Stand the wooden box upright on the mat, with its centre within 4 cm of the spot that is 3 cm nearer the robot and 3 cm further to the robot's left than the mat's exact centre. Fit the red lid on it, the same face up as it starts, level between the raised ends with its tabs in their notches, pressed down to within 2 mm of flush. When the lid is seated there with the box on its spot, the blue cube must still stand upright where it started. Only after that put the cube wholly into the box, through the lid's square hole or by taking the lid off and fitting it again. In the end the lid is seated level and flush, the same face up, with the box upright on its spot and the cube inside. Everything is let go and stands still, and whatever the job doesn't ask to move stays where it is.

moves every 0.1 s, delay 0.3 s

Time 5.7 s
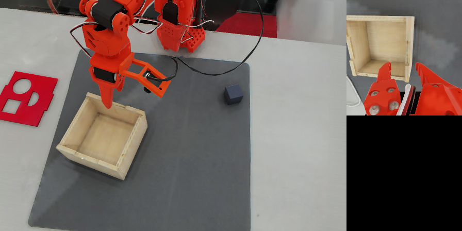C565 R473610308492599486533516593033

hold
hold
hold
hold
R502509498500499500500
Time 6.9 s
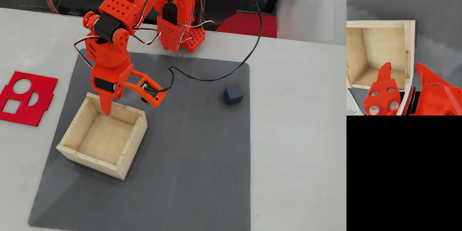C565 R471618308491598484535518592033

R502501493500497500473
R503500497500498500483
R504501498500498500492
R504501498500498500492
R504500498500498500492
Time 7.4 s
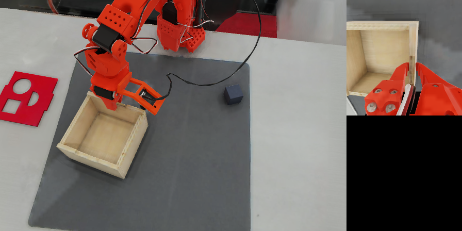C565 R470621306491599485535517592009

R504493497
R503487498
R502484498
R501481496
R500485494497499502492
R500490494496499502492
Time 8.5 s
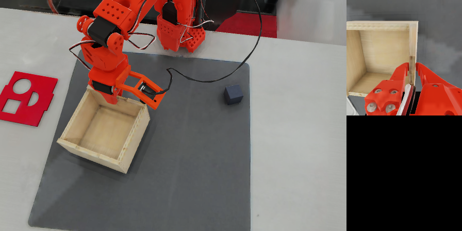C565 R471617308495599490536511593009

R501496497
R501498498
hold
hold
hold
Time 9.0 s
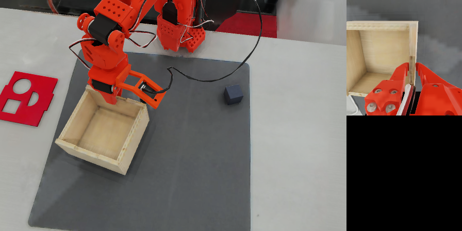C565 R471616307493599488535513593009

hold
R515499502500505498492
R530498504500510496492
R528500505500508496492
R527501508501508496492
R532500511502510495492
R528500509502507496492
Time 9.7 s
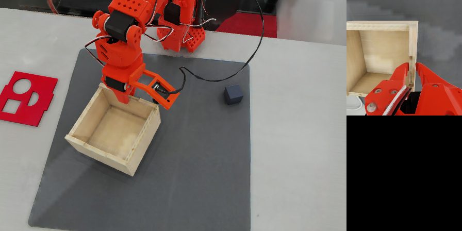C565 R478615307494599486542515589009

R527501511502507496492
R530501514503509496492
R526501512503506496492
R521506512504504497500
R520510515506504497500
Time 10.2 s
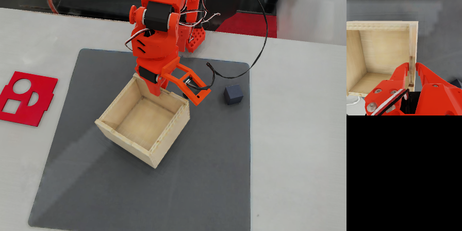C565 R493613310498599486557512581006

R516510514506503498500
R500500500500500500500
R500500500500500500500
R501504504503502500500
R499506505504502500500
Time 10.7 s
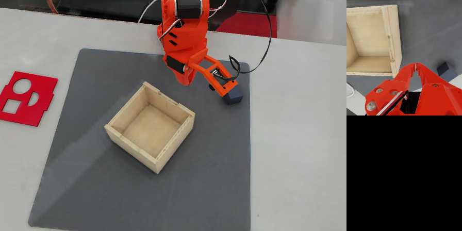C565 R502613313502599484563511577000

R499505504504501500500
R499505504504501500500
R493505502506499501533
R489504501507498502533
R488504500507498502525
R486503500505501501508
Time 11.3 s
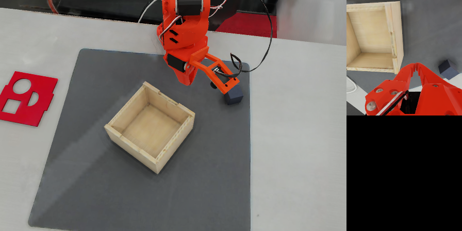C565 R503612313502598482562513577004

R487504501506502501500
R487504501506501501500
R487504501505501501500
R487503501505502500500
R490503502505502500500
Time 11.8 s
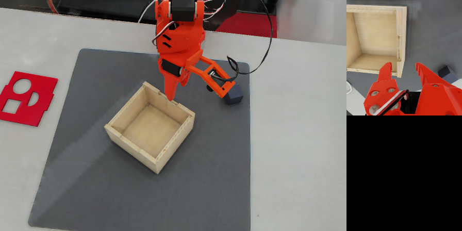C565 R500612312501599486556511582032

R493504503504503500500
R494504504504503500500
R494504504504503500500
R494504503504503500500
R494504503504503500500
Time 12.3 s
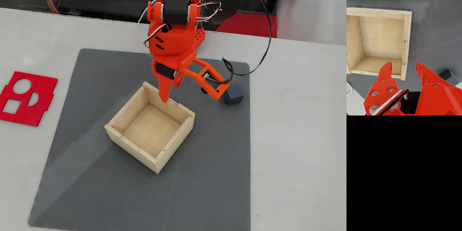C565 R498611311500599488554510584032

R497503502502502500500
R498502501
R499501501
hold
hold
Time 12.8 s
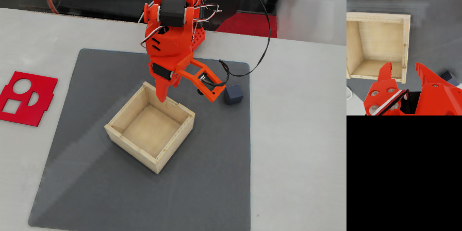C565 R496612311500600490556508583032

hold
R499513499499500500500
R499525498497500501500
R500525500
R501520501
R498511498500502500481
R495504495501503500481
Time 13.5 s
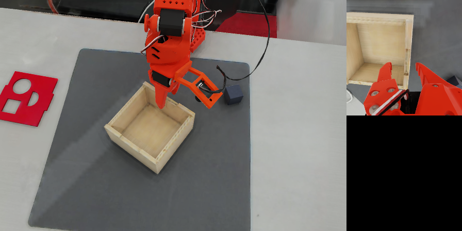C565 R496618310500599487556511582032

R496500496500502500473
R498499497499501500483
R500499499499500500493
R500499499499500500493
R500500499499500500493
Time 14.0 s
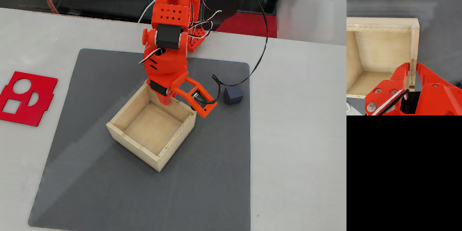C565 R495622310500599489558509581008

R508499503499502499493
R515499506499503499493
R513498504499502499493
R515498503499499499493
R515498504498500499493
R515498504
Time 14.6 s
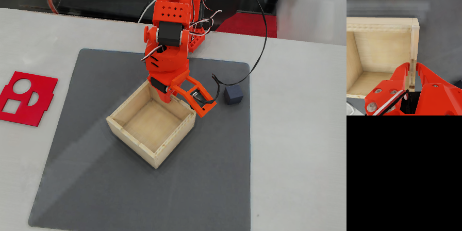C565 R496623311500599489563509577008

R513498503499499499493
R512498503
R512498503499499499493
R512498504
R510498503498498499493
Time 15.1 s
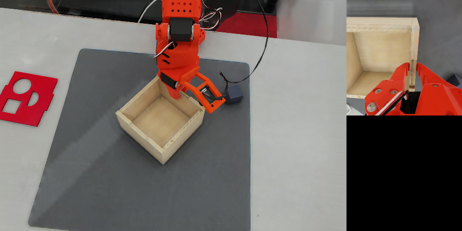C565 R500623313501599489567508574008

R508498501498498499515
R507498500499498500515
R506498499499497500512
R505499500
R505499501
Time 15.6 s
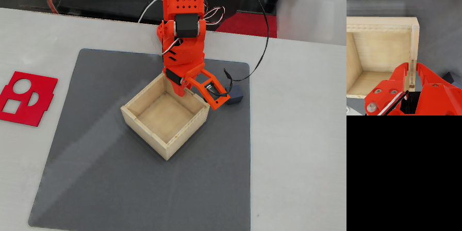C565 R502622315501599489568507573014

R506499501
R504499500
R502500500
hold
hold
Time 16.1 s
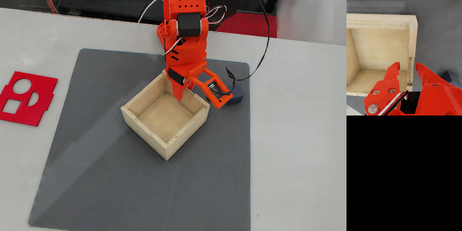C565 R503622315502599489567507574021

hold
hold
R500488500
R500475501499498500500
R487476496496500501500
R473483493496502502500
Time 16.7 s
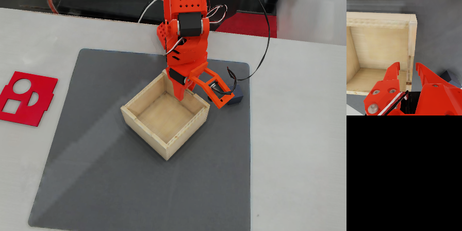C565 R503622315502599490566507575021

R476490495498504502500
R472496496498505503500
R463500496499503504500
R461500496498505504500
R461500498498504505506
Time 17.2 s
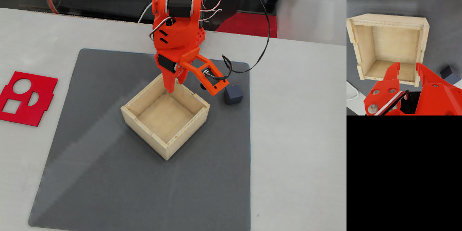C565 R498612313500599484564512576021

R458501500499502505506
R460501501499502505500
R459501503500502505500
R458501505500501506500
R459501507500501506500
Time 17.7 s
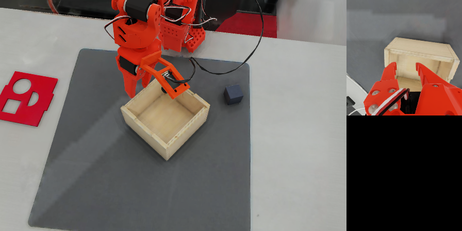C565 R481612311492598481561520577026

R461501510501500506500
R459502512502499506500
R461503512502500505500
R462506514503498506500
R461508517504495507500
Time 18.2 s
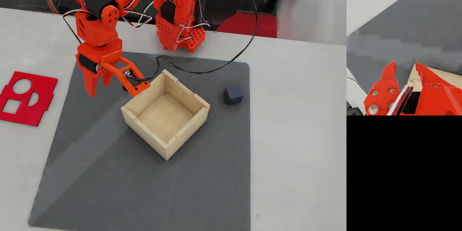C565 R463612312483596480553526580027

R466508517503497506500
R468510518504496506505
R465513520505494506505
R470512519504497505500
R471512520505496505500
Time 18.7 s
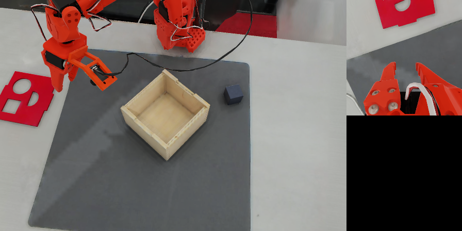C565 R447614316474595481539528587028

R468513523506493507500
R472512522505496505500
R474511523505496504500
R473511524506495505500
R476512525506497504500
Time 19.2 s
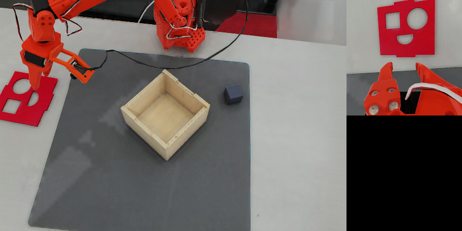C565 R433619322466593484521525595031

R485508518503500502500
R487507517503500502500
R486507518504499502500
R486507520503500502500
R489506518503500501500
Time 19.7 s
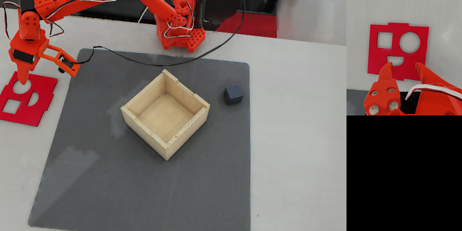C565 R424623327461591486509519598031

R491506517503501500500
R492506516502501500500
R492506516502501501500
R492506516503501501500
R492505516502501500500
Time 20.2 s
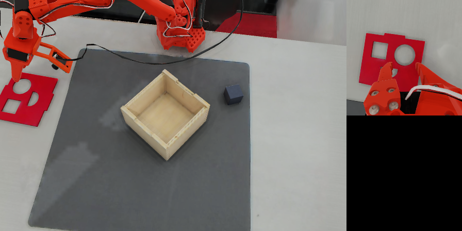C565 R419625329458590487503515599031

R495505515
R497504514501503499500
R498503513
R498503513
R498504513
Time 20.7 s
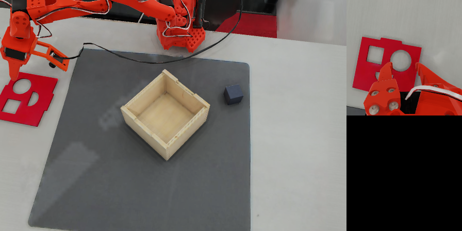C565 R417625331457589488500513599031

R498504513
R499503508
R499502504
R500501503
hold
hold
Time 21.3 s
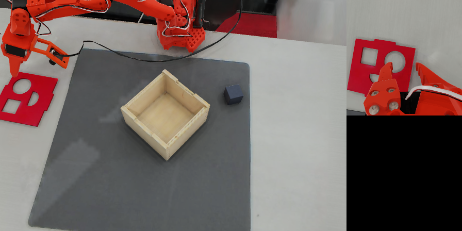C565 R417626333457590490502513599031

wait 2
R499502501
R499506501
R500508502
R501509502
R501508502
R500506501
